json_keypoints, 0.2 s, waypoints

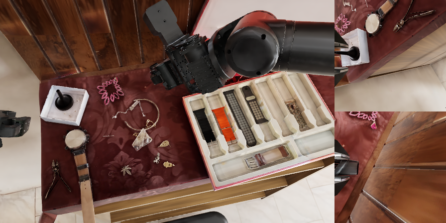R 541 -39 47, 52 26 -81, 45 -89 1, 25. L 442 269 111, 43 -25 -87, 50 86 0, 29. Camera 162 23 627, 42 -9 -90, -20 -98 0
{"right": {"points": [478.5, -69.7, 145.0, 531.2, -18.7, 47.3, 551.5, -59.3, 47.6]}, "left": {"points": [389.6, 299.5, 214.9, 453.9, 290.5, 111.1, 429.3, 248.3, 110.9]}}

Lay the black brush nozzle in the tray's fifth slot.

{"right": {"points": [452.8, -98.0, 159.2, 510.6, -54.5, 62.0, 523.9, -84.8, 62.0]}, "left": {"points": [389.8, 299.7, 214.8, 454.4, 291.2, 110.9, 429.2, 248.0, 110.8]}}
